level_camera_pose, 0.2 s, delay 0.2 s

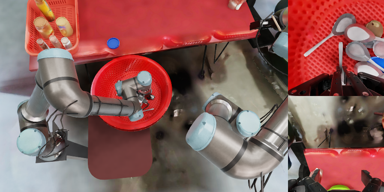R 496 694 567, -4 87 49, -99 1 -11, 87. L -3 1212 425, 0 100 0, -90 0 44, 8. Camera 1116, -1 94 34, 100 1 0
R624674392496587549401501489087 L499803356500600500410500544008

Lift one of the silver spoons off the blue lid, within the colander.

L499801356500600500410500544021
